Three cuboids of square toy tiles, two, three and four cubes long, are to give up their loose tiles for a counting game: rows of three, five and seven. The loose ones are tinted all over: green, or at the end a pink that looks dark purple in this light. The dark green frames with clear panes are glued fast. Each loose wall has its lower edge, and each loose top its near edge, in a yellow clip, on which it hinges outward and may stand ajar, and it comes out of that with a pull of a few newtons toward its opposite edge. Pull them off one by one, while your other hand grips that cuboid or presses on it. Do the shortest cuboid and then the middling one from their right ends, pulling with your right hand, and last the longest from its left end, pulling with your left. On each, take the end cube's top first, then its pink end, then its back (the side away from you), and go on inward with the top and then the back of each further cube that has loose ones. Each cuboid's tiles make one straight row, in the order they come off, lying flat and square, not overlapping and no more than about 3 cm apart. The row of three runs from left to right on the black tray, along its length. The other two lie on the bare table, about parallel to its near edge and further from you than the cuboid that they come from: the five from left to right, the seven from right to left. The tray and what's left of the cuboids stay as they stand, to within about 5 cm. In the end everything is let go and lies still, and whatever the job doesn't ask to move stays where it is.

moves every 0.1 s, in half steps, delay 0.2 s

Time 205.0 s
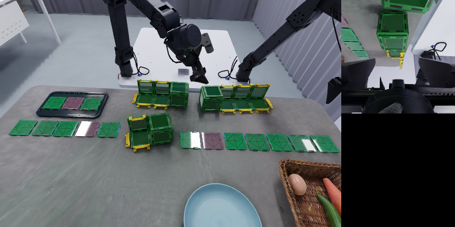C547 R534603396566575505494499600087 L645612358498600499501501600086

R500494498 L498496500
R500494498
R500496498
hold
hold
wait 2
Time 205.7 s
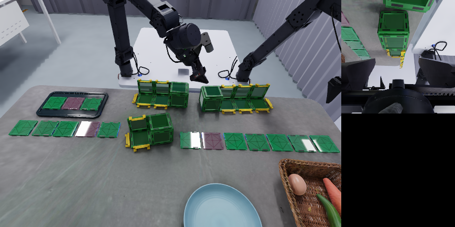C547 R534602396566575504494499600087 L645612358499600499501501600086

hold
hold
hold
hold
hold
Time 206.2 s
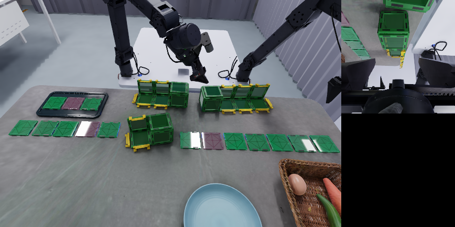C547 R534602396566575504494499600087 L645612358499600499501501600086

hold
hold
hold
hold
hold
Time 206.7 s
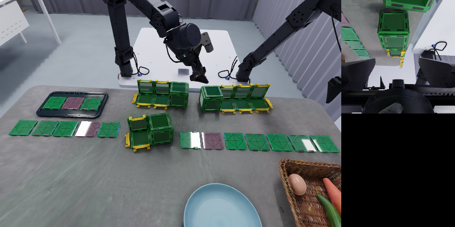C547 R534602396566575504494499600087 L645612358499600499502501600086

done
